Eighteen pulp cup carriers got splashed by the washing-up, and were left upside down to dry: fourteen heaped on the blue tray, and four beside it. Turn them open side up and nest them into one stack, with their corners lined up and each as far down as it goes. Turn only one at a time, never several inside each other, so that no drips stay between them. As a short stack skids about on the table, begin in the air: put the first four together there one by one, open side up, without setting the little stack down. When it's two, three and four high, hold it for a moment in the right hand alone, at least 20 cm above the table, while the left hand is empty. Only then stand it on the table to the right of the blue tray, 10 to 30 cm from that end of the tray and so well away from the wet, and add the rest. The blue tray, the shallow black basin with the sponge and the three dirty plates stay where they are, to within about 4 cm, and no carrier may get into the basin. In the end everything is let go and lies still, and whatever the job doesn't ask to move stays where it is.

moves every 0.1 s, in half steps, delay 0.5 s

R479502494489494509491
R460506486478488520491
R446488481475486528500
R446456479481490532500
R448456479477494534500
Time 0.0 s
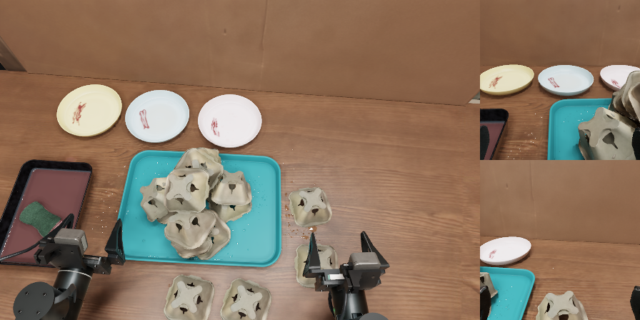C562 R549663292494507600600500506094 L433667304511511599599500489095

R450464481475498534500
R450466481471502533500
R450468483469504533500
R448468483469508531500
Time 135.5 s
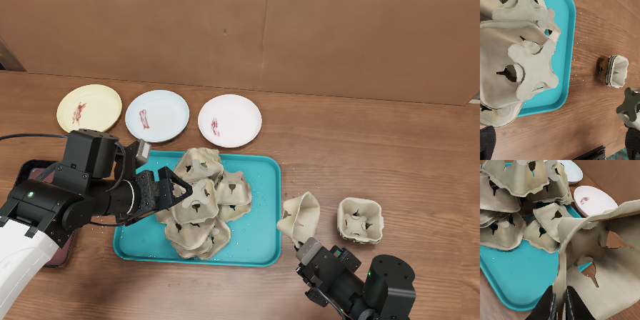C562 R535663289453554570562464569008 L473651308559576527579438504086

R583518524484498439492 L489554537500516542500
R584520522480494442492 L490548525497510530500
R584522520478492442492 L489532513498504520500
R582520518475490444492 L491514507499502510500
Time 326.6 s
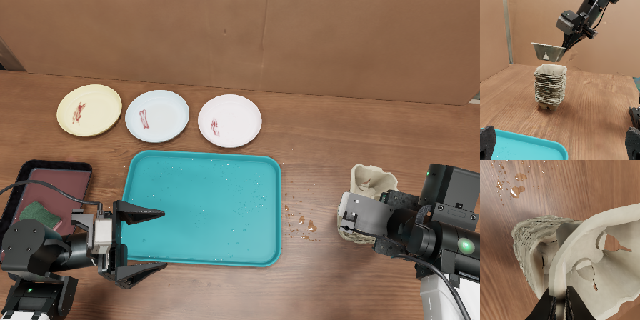C562 R570649301506590543522457587008 L472644285599500515515496401086

R512518503491494491492
R510522501491494493492
R510524501491494493492
R508524501491494493492
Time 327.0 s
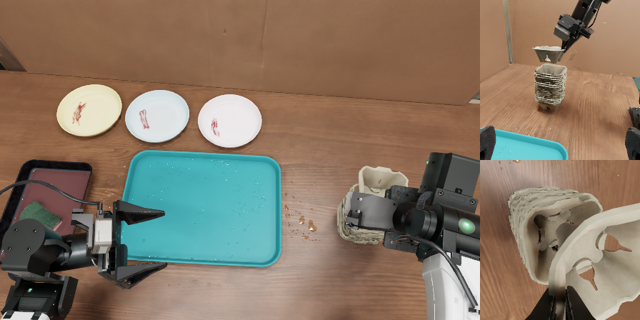C562 R575650301516591539516459590008 L472644285599500515515496401086

R506518501493496495492
R504514500494496497492
R502508500496496498492
R502508500
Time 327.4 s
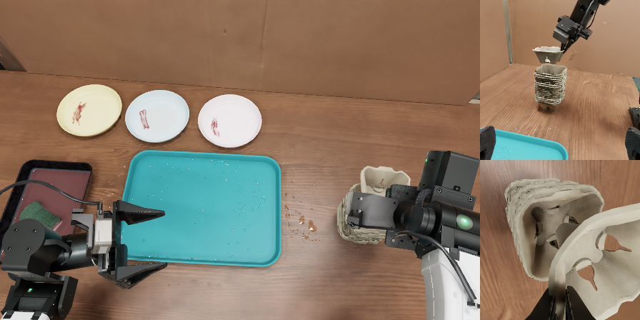C562 R576652302518591537514461591008 L472644285599500515515496401086

R500508500
R500508500
R500506500
R500506500
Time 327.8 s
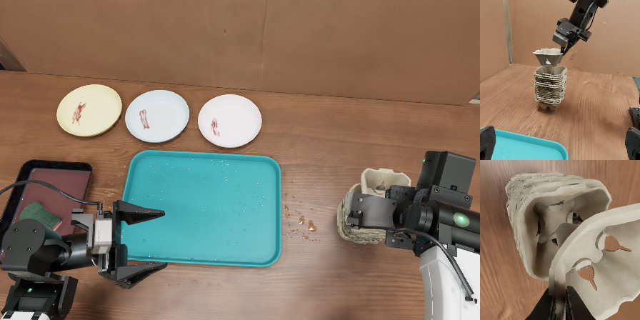C562 R577653302519591536513462591008 L472644285599500515515496401086

hold
hold
hold
hold
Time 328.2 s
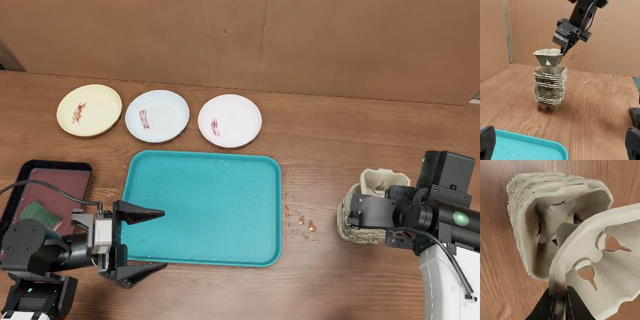C562 R577654302519592535512463592008 L472644285599500515515496401086

hold
R502522500506500499492
R504546500512498499492
R499548492510498499492
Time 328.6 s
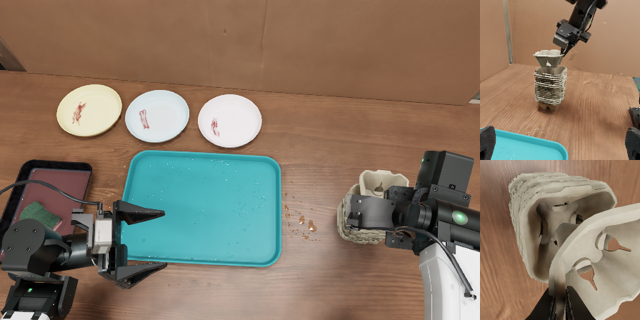C562 R577654302519592534511463592008 L472644285599500515515496401086

R497530488508498499492
R495512494506498501492
R496508496
hold
R496492500506500501492
R496488500506500501492
